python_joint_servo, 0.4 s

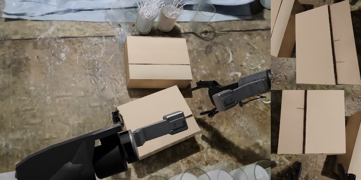R joints 83 59 -108 -86 23 -8 46, 452 -185 106, 13 52 -84, 91 26 31, 70. L joints -57 46 84 -122 -46 67 6, 381 62 111, 42 -22 -88, -89 -26 -36, 70. Camera 163 192 859, 40 -21 -89, -14 -97 17
right.servo_j([1.449, 1.027, -1.890, -1.504, 0.408, -0.146, 0.808])
right.gripper.move(0.070)
left.servo_j([-0.998, 0.798, 1.469, -2.125, -0.805, 1.177, 0.101])
left.gripper.move(0.070)

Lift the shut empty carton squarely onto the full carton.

right.servo_j([1.425, 1.009, -1.895, -1.473, 0.406, -0.176, 0.793])
left.servo_j([-0.974, 0.796, 1.483, -2.111, -0.803, 1.159, 0.132])
left.gripper.move(0.069)
